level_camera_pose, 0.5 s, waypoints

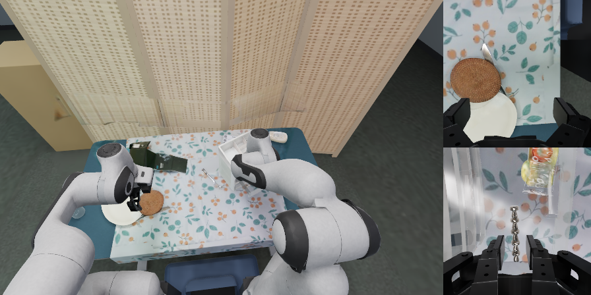R 143 950 557, 1 100 -2, 53 -2 -85, 24. L -334 845 405, 0 100 0, 3 0 -100, 85. Camera 1140, 0 78 62, 100 1 0
R536737389501600498553498415024 L417711351500600500503500400085

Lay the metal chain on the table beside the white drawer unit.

R536745389500600498554498416024
